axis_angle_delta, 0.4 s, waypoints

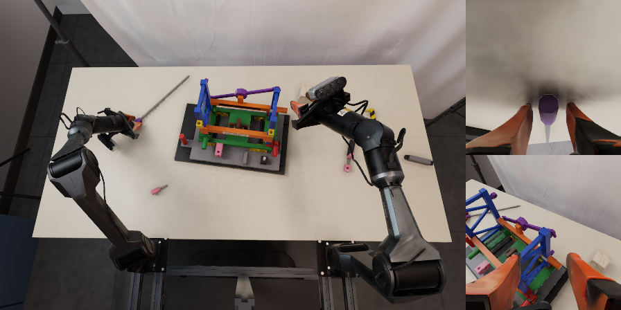R 382 -161 328, 68 48 -55, 54 -84 -7, 50. L 470 407 16, 45 -39 -80, 66 76 0, 32. Camera 2 -3 980, 33 3 -94, 2 -100 -3

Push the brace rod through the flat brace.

right position: 0.0 0.0 0.0; gripper: 5.0
left position: -0.1 0.3 0.0; rotation: 0.14 -0.12 0.98 0.3; gripper: 3.4
